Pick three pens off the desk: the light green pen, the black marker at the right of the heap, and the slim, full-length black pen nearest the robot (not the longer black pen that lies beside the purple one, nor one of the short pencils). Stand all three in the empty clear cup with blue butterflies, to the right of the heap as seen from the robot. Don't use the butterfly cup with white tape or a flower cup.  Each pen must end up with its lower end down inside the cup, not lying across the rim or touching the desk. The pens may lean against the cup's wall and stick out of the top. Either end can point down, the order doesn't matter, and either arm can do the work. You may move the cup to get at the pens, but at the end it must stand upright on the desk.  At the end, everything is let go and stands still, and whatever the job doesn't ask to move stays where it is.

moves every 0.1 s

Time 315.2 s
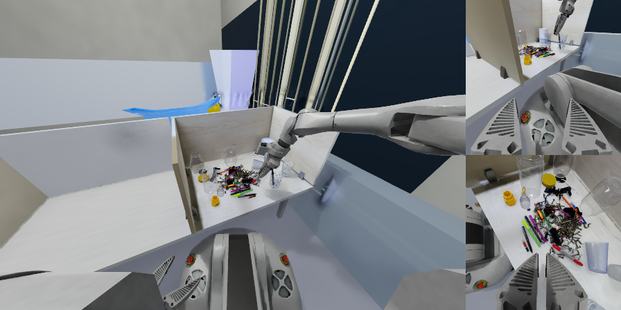C533 R535634393473595516512487598017e601536311 L457655296541555573588496453119e420550171 E500533

R456524481494482478500
R457534480494481477500
R455537482494480477500
R460542483495484483500
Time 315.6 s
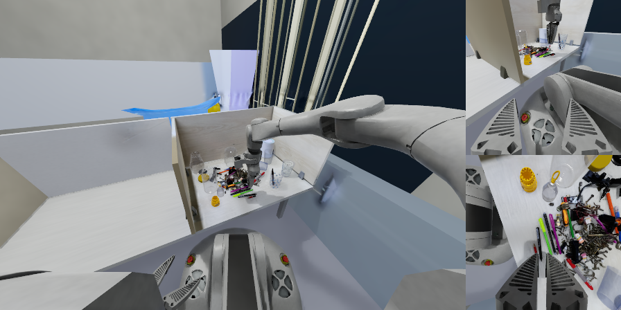C533 R520648385502600504485497599017e572539323 L457655296541555573588496453119e420550171 E500533

R464545485497488489500
R480537489498494494500
R487527491499498498500
R496514497
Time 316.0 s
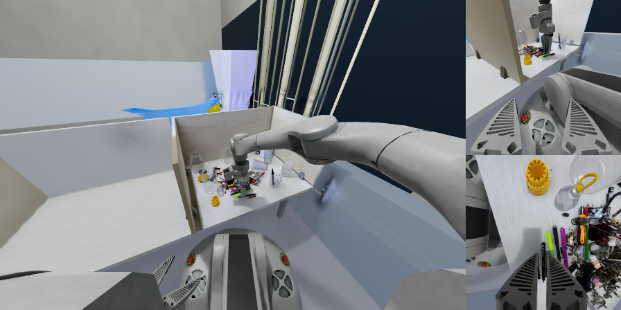C533 R513661382509600502478500598017e556548321 L457655296541555573588496453119e420550171 E500533

R499506499
hold
R501500502
hold
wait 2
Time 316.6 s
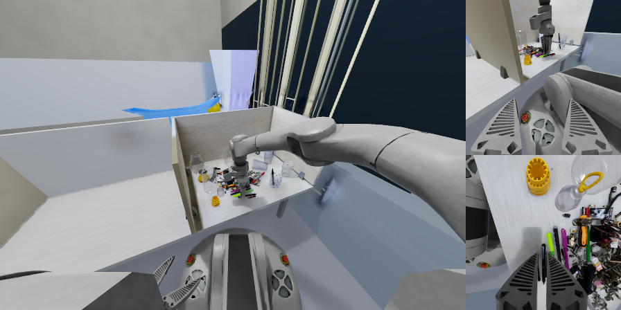C533 R513661382510600502478500597017e555549321 L457655296541555573588496453119e420550171 E500533

hold
R501504501
R502507501
R501506501
R500505501
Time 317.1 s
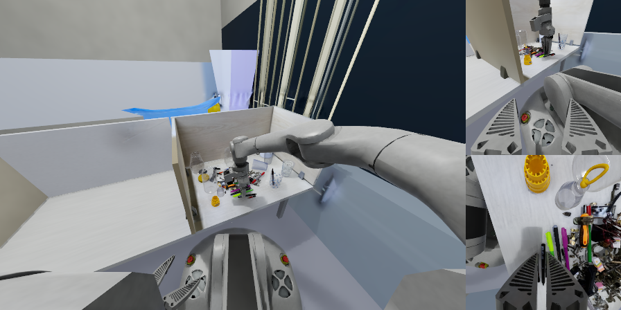C533 R513663382510600502478500597017e555550320 L457655296541555573588496453119e420550171 E500533

R499505500
R499506500
R500504500
R500504500
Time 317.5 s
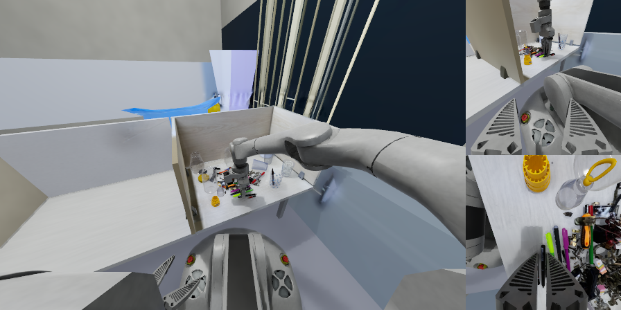C533 R513665382510600502478500597017e554552320 L457655296541555573588496453119e420550171 E500533

R500504500
R500504500
R500503500
hold
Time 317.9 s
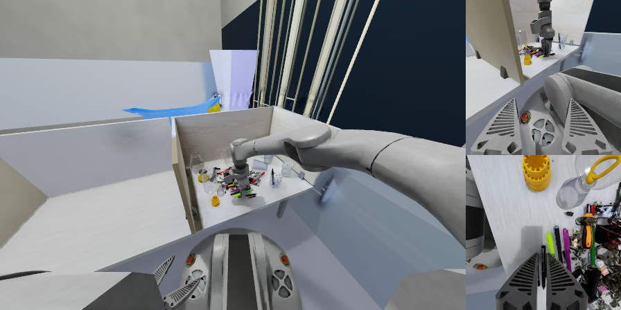C533 R513666382510600502478500598017e554552320 L457655296541555573588496453119e420550171 E500533

hold
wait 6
R499501501500500500483
R499501501500500500483
R500491501500500500492
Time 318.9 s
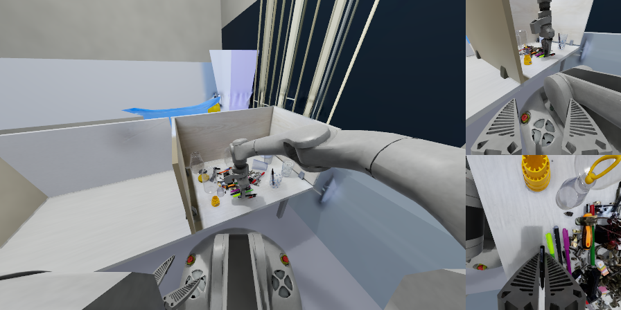C533 R513666382510600502478500597009e554552320 L457655296541555573588496453119e420550171 E500533

R500482500500499500492
R502464502500501501492
R503452501500503503492
R506440506502506508492
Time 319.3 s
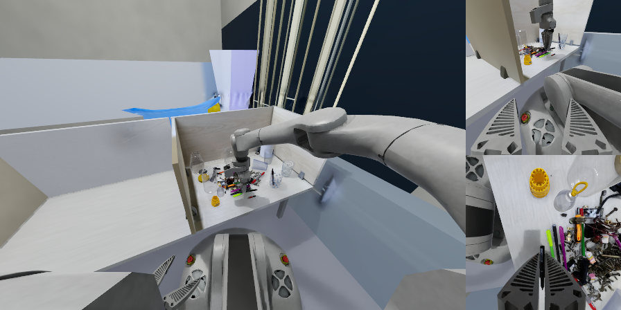C533 R513652381507600502479500598009e562542322 L457655296541555573588496453119e420550171 E500533

R509435508503508512492
R516436512504510514492
R519439512504512516492
R523444513505514519492
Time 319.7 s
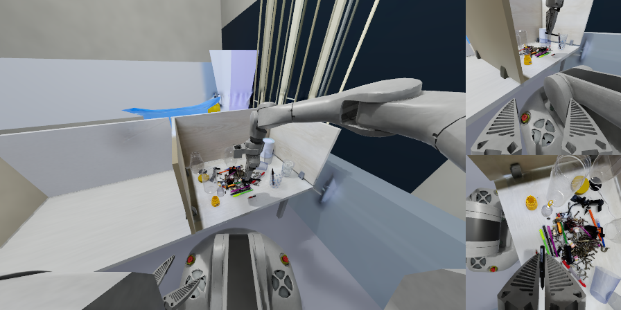C533 R517628385486599507493492599009e585530320 L457655296541555573588496453119e420550171 E500533

R527449514505515521492
R531458514505515522492
R530465514505515522492
R530475513504514521492
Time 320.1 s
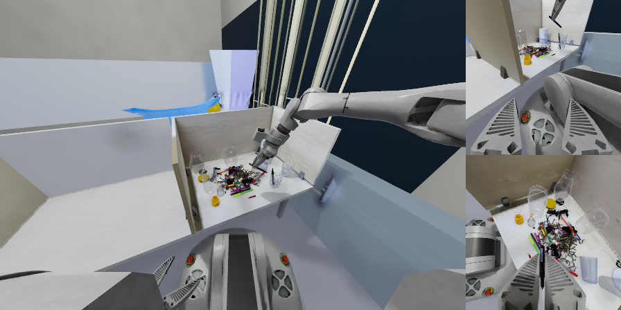C533 R527611391459589520516486598009e609530306 L457655296541555573588496453119e420550171 E500533

R530481513504513520492
R531486513505514521492
R533488514505515522492
R536494514504515523492
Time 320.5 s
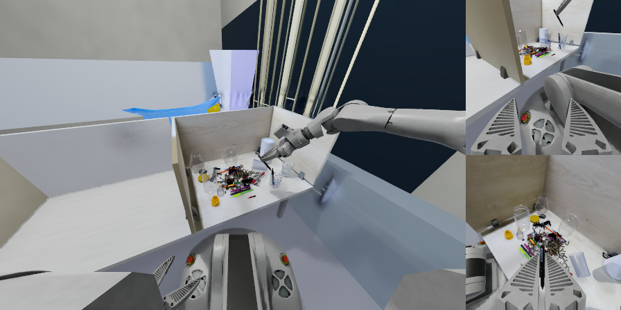C533 R538604397439571536539487591009e622538290 L457655296541555573588496453119e420550171 E500533

R537498516504515523492
R539505517504515521492
R539508517504514520492
R539516516504513519492
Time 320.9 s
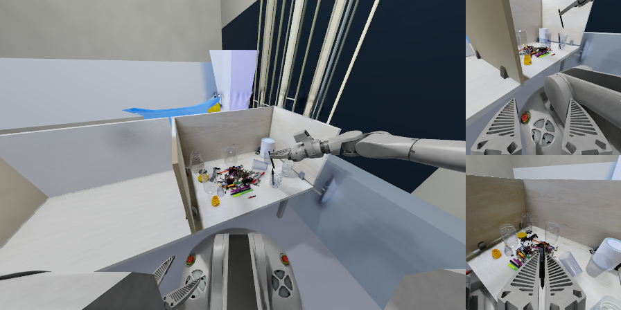C533 R552604404429547553558497581009e627545278 L457655296541555573588496453119e420550171 E500533

R540523516504513518492
R530522511502508512492
R518519505500503505492e494519503
R506509503e496512503
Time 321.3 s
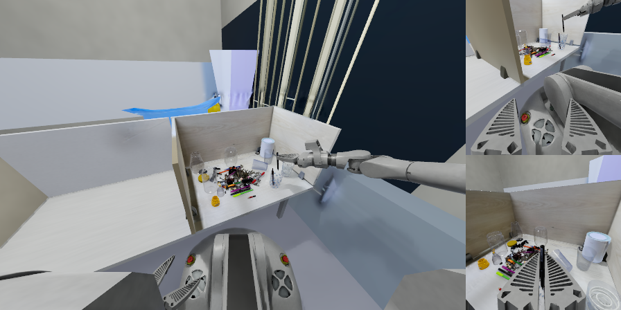C533 R564609409430535562567503575009e626552276 L457655296541555573588496453119e420550171 E500533

R501510498
R499503498
hold
hold
R498508499
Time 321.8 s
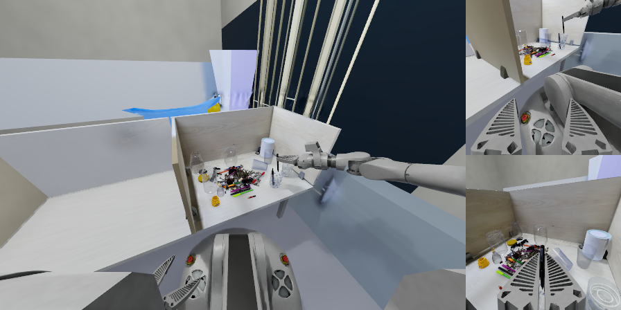C533 R564611409430535562567503575009e625553276 L457655296541555573588496453119e420550171 E500533

R499515499
R499532499
R499544500
R497545499
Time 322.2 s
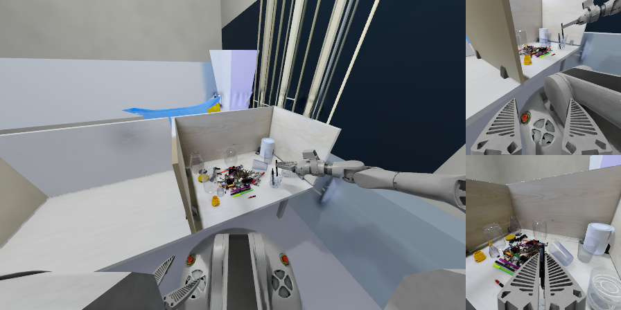C533 R564624409430535561566503575009e622560278 L457655296541555573588496453119e420550171 E500533

R497540499
R497530499
R497522499
R499511500500500501514
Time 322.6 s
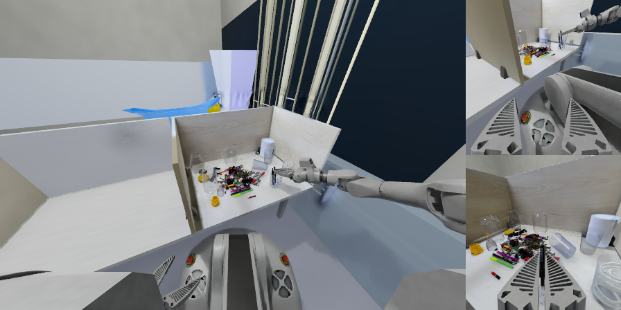C533 R564635409429536561566503575009e617566281 L457655296541555573588496453119e420550171 E500533

R499504500500500501509
R500500501500500501507
R500498502
R500498502
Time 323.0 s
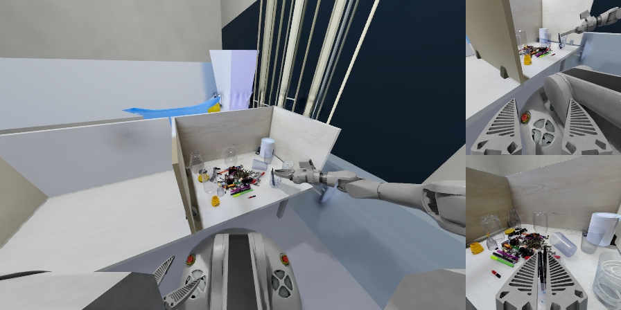C533 R564636408429535561566503575017e616567282 L457655296541555573588496453119e420550171 E500533

R500498502
R500498501
hold
hold
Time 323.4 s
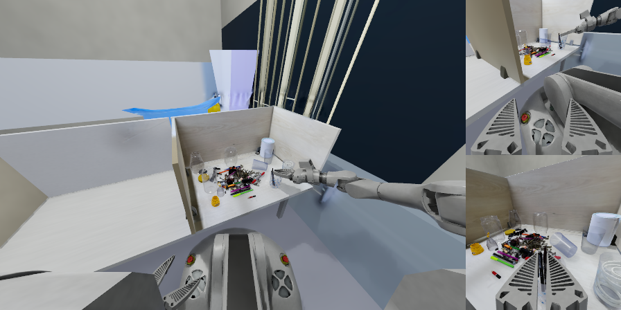C533 R563636408429535561566504575017e616567281 L457655296541555573588496453119e420550171 E500533

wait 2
R503493499
R506486496
R503478495
R498475494
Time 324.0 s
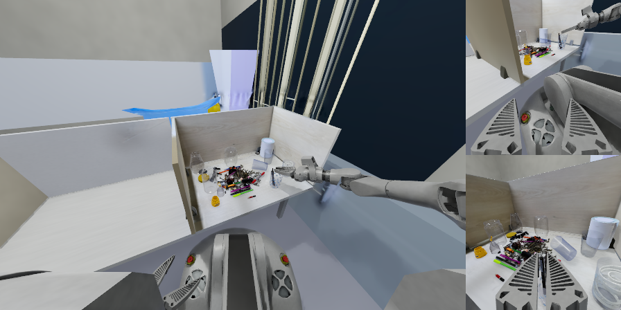C533 R563629407428534561566504575017e620562279 L457655296541555573588496453119e420550171 E500533

R485479492499493489500
R475486490498486480500
R469486492498483478500
R466492491497483476500
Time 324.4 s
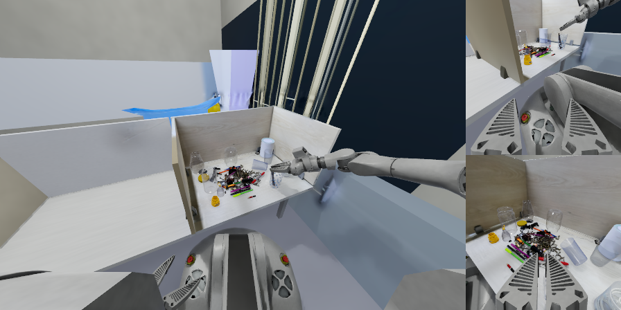C533 R553625401430556545549491586017e622553283 L457655296541555573588496453119e420550171 E500533

R461498489497481475500
R457501489498480475500
R457506489497481476500e474490542
R457508488497481476500e467491544
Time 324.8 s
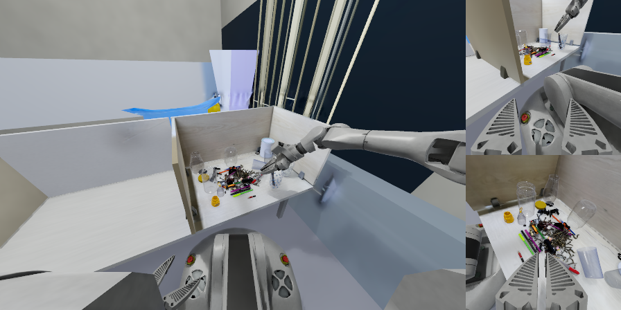C533 R538628396445580525520483597017e614546297 L457655296541555573588496453119e420550171 E500533

R457515487497481476500
R457517487497481476500
R457519489498481476500
R456522489498480476500
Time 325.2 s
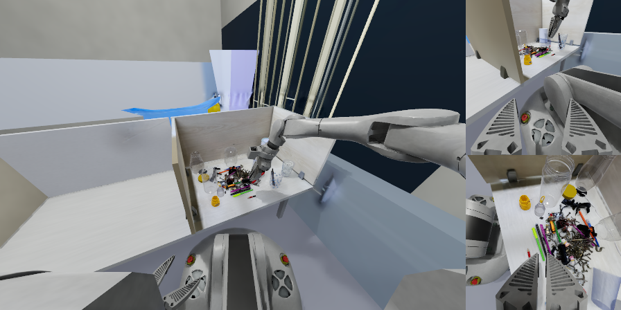C533 R522637389472595509488487598017e594543314 L457655296541555573588496453119e420550171 E500533

R456529489497480475500
R455535489497480474500
R458540490498484481500
R462544489499488488500
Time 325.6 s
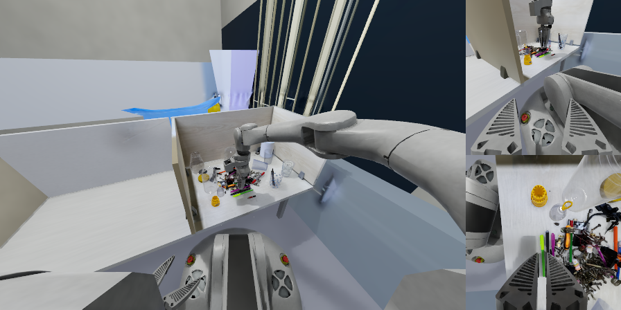C533 R509650386499600502464498593017e563546322 L457655296541555573588496453119e420550171 E500533

R479538491499494494500
R486529492500498498500
R497516497
R500507500
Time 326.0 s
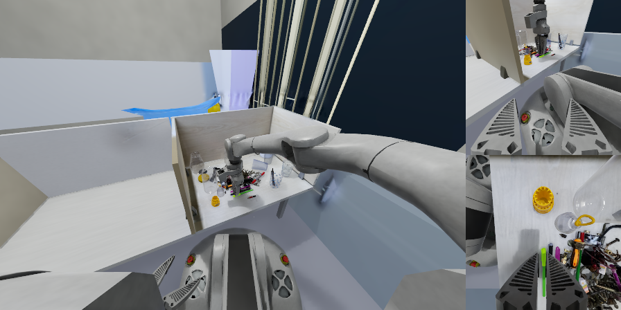C533 R503661383503600501460501592017e550554319 L457655296541555573588496453119e420550171 E500533

R503502503
R503501503
R503501502
R503501502
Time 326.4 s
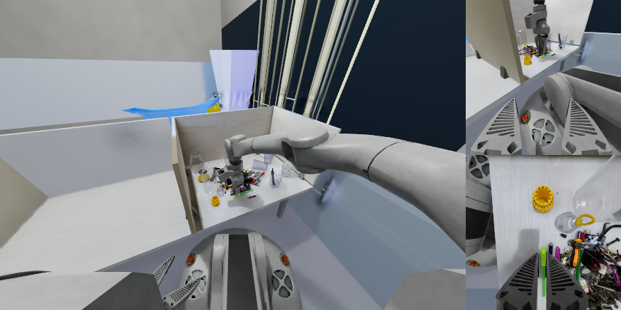C533 R503661383504600501460500592017e550554318 L457655296541555573588496453119e420550171 E500533

R502501502
R501501502
hold
hold
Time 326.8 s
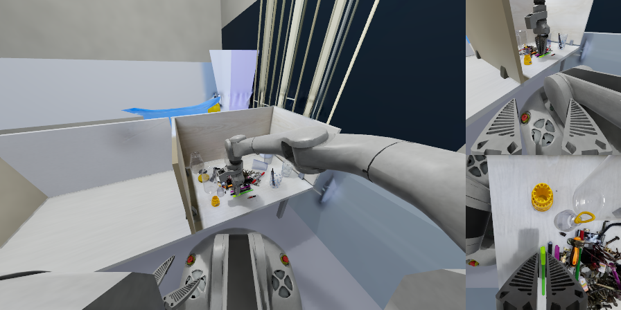C533 R503661384504600502460500592017e550554318 L457655296541555573588496453119e420550171 E500533

hold
R501504499
R501507499
R501506498
R500504499
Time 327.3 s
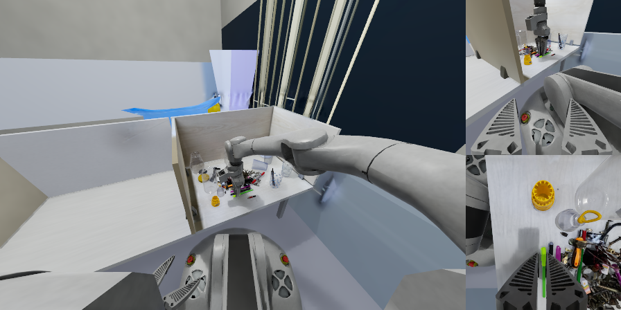C533 R504663383504600502460500592017e550555318 L457655296541555573588496453119e420550171 E500533

R500504500
R500505500
R499505499
R499504499
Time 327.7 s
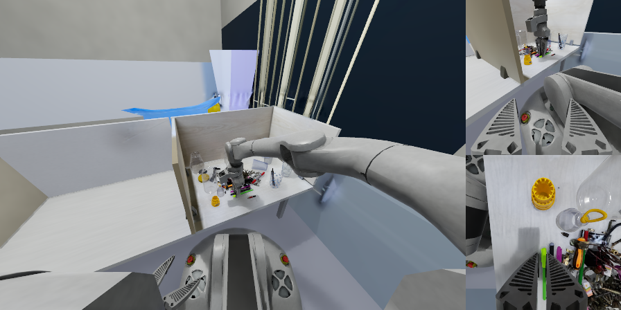C533 R504665383504600502460500592017e549556318 L457655296541555573588496453119e420550171 E500533

R500503500
R500503500e496497500
R500503500e495497500
R498500501
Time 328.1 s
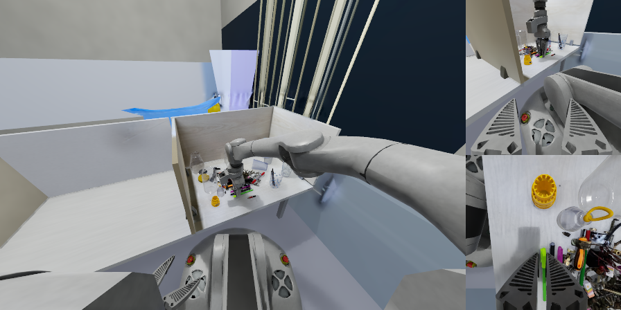C533 R504666383505600502460500592017e549556318 L457655296541555573588496453119e420550171 E500533

R498501500
R498501500
R498501500
R498501499
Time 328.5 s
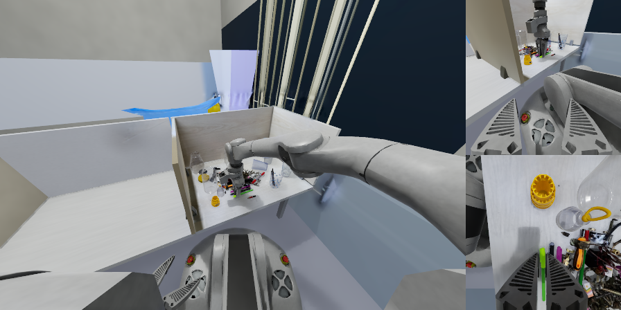C533 R504666384505600502460500592017e548556317 L457655296541555573588496453119e420550171 E500533

R499501499
hold
R499501499
R499501499499499500483
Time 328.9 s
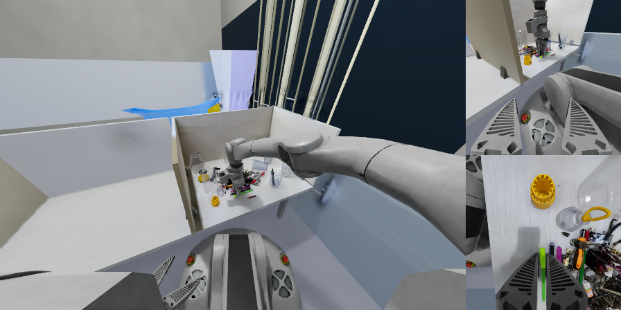C533 R504666384505600502460500592017e548556317 L457655296541555573588496453119e420550171 E500533

R499501499499499500483
R499501498499500500494
R500500498499500500494
R500500499500500500494
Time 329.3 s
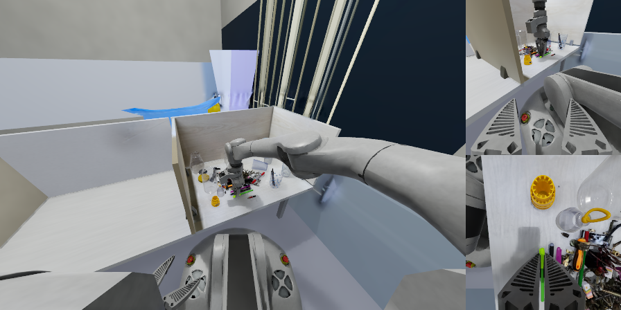C533 R504666384504600502459500591007e548555317 L457655296541555573588496453119e420550171 E500533

R501491499
R501482500
R504461506501503504494
R507445507501506508494
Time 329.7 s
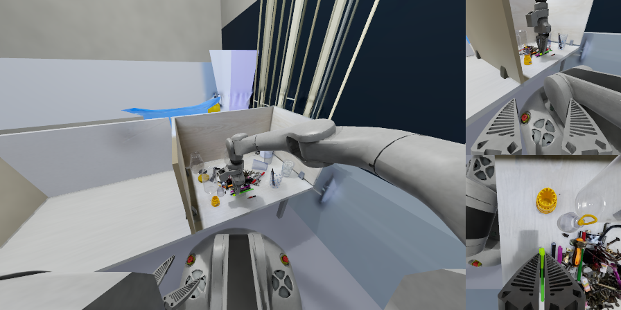C533 R504657382501600501461500592007e558548320 L457655296541555573588496453119e420550171 E500533

R516435514504510513494
R521435517505513517494
R530439519505516521494
R534445520505518523494
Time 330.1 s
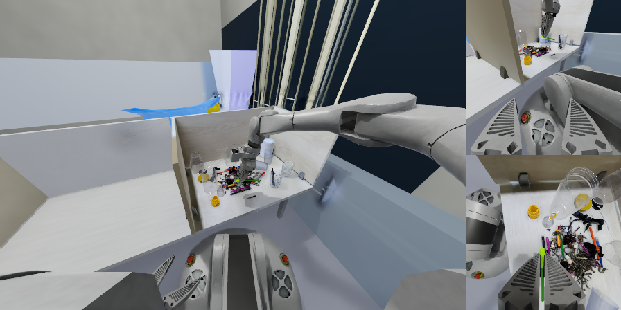C533 R510632386475596509480486597007e586536319 L457655296541555573588496453119e420550171 E500533

R539454519504518522494
R538461518504517521494
R537468518505516522494
R539473518505516523494
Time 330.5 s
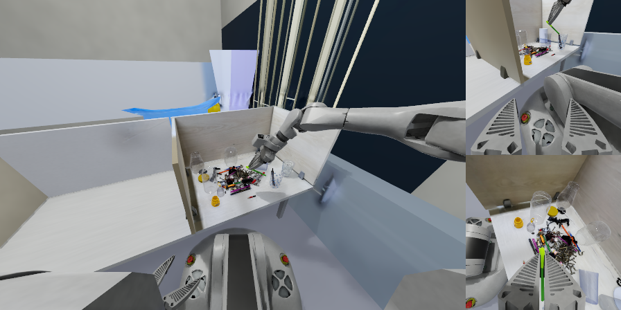C533 R521617392453586521505479598007e609537306 L457655296541555573588496453119e420550171 E500533

R542477518504517522494
R543480518504517522494
R542484519504516522494
R543487519504516521494
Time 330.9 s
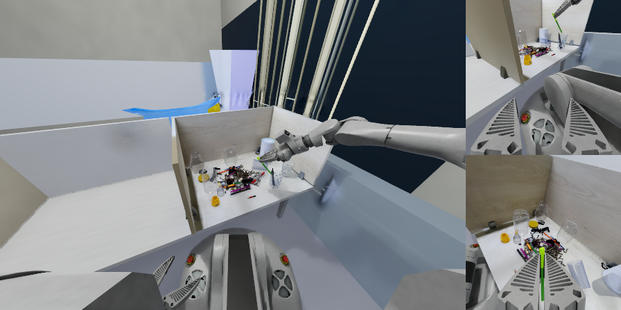C533 R535608398434565538533480592007e623543288 L457655296541555573588496453119e420550171 E500533

R547490521504516521494
R550493522504516522494
R552500522504516520494
R551505521504515519494
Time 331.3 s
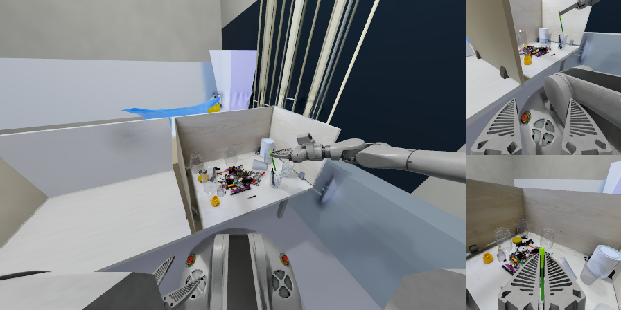C533 R555602408428537559560491579007e627549276 L457655296541555573588496453119e420550171 E500533

R540510515503510512494e497521494
R527513509501504505494e495517500
R512511503
R504505502
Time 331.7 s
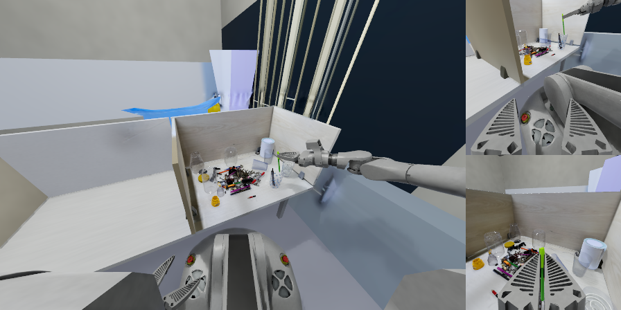C533 R564606411430531564566495575007e625554275 L457655296541555573588496453119e420550171 E500533

R501497503
R502497503
R502497503
R501497503
R501498501
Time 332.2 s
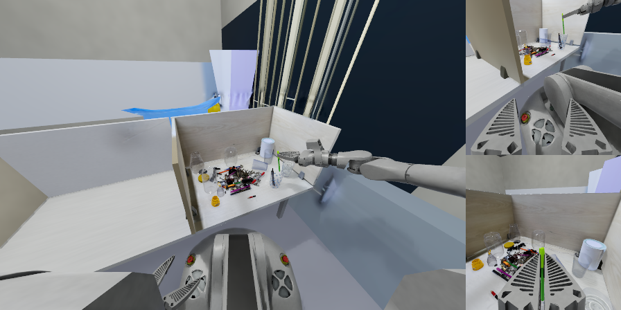C533 R565606411429531564566495575007e625554275 L457655296541555573588496453119e420550171 E500533

hold
hold
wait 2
R500506501
R500513501
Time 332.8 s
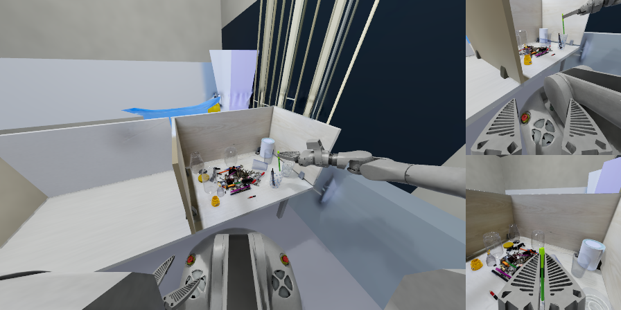C533 R565606412430530564566494575007e625555276 L457655296541555573588496453119e420550171 E500533

R499528500
R499540499
R498548497
R497549497
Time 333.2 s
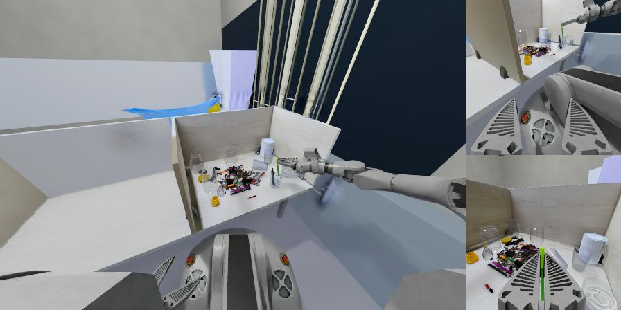C533 R566620413430530565566494575007e620562279 L457655296541555573588496453119e420550171 E500533

R496544497
R496539497
R497529498
R497522498
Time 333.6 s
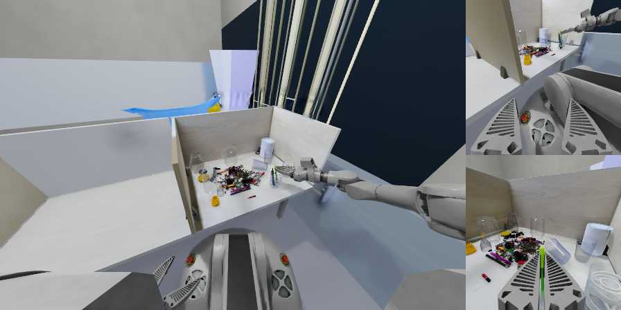C533 R566633412430530564566494575007e613570282 L457655296541555573588496453119e420550171 E500533

R497512499500500500514
R498506499500500500511
R499502500500500500509
hold
